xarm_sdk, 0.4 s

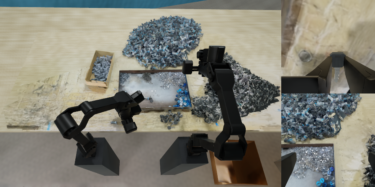R 351 -279 284, 78 -2 -63, -1 -100 2, 86. L 155 90 33, -2 3 -100, -92 -39 0, 12. Camera -173 24 906, 50 -2 -87, -1 -100 2
right.set_servo_cartesian([350.7, -278.6, 283.8, 178.3, -51.0, 0.9])
right.set_gripper_position(850)
left.set_servo_cartesian([155.3, 90.1, 32.6, 179.8, 2.1, -67.0])
left.set_gripper_position(115)

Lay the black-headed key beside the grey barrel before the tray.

right.set_servo_cartesian([350.7, -278.4, 283.6, 178.3, -50.9, 0.9])
left.set_servo_cartesian([155.8, 88.9, 28.8, 179.7, 2.0, -67.1])
left.set_gripper_position(0)
